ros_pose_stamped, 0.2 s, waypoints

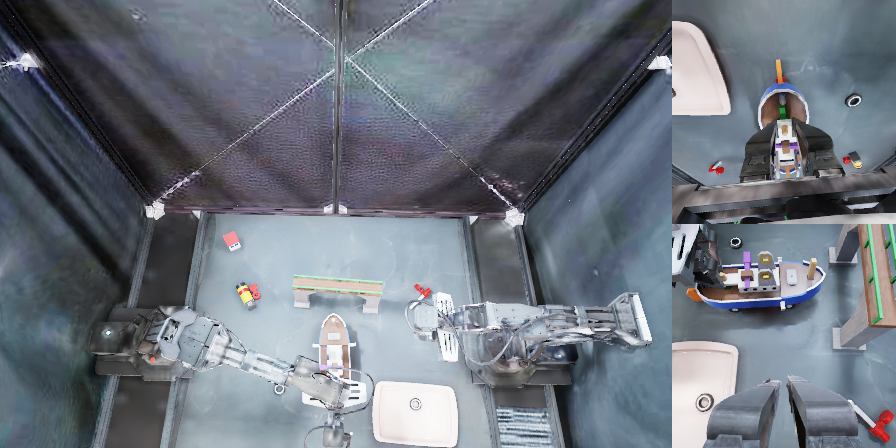R 1 -202 205, 0 57 -82, 100 -1 -1, 4. L -117 -6 74, 9 -1 -100, -4 100 -1, 22. Camera -222 6 1251, 44 0 -90, 2 -100 1
right_pose: {position: {x: 0.0008, y: -0.2023, z: 0.2045}, orientation: {x: -0.680, y: -0.669, z: -0.210, w: 0.212}}
right_gripper: {position: 0.0037}
left_pose: {position: {x: -0.1168, y: -0.0064, z: 0.0743}, orientation: {x: -0.019, y: 0.999, z: -0.005, w: 0.045}}
left_gripper: {position: 0.0218}

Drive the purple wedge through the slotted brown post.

right_pose: {position: {x: 0.0007, y: -0.2024, z: 0.2047}, orientation: {x: -0.681, y: -0.669, z: -0.210, w: 0.211}}
right_gripper: {position: 0.0039}
left_pose: {position: {x: -0.1312, y: 0.0048, z: 0.0746}, orientation: {x: 0.016, y: 0.999, z: -0.003, w: 0.043}}
left_gripper: {position: 0.0000}
